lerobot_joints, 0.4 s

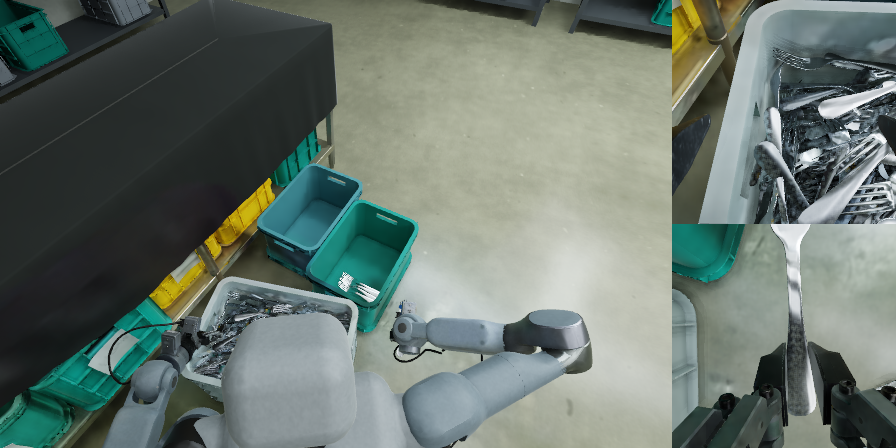R joints 16 20 -92 123 129 -1 56, 329 -292 228, 26 -8 -96, -27 -96 1, 16. L joints 105 -45 -56 -125 -44 36 7, 413 337 361, 77 -20 -61, -26 -97 -1, 101. Camera -107 -56 1471, 62 -4 -79, -10 -99 -3
{"right_j1.pos": 16.1, "right_j2.pos": 19.8, "right_j3.pos": -91.9, "right_j4.pos": 123.3, "right_j5.pos": 128.5, "right_j6.pos": -0.7, "right_j7.pos": 56.0, "right_grip.pos": 15, "left_j1.pos": 105.4, "left_j2.pos": -45.2, "left_j3.pos": -56.1, "left_j4.pos": -125.4, "left_j5.pos": -44.3, "left_j6.pos": 35.8, "left_j7.pos": 6.8, "left_grip.pos": 100}

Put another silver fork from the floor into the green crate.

{"right_j1.pos": 21.7, "right_j2.pos": 23.3, "right_j3.pos": -83.2, "right_j4.pos": 122.6, "right_j5.pos": 128.5, "right_j6.pos": -16.1, "right_j7.pos": 58.1, "right_grip.pos": 0, "left_j1.pos": 105.4, "left_j2.pos": -45.2, "left_j3.pos": -56.1, "left_j4.pos": -125.4, "left_j5.pos": -44.3, "left_j6.pos": 35.8, "left_j7.pos": 6.8, "left_grip.pos": 100}
